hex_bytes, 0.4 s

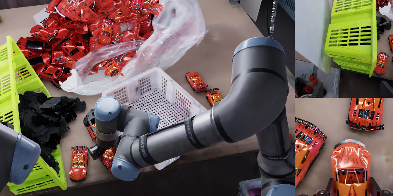R -146 1053 705, -10 99 14, 81 0 58, 58. L -384 670 475, -21 87 44, 90 0 43, 87. Camera 1095, 0 73 68, 100 0 0

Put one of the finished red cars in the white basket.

7E4AB142F800800800A93800800800800800800013
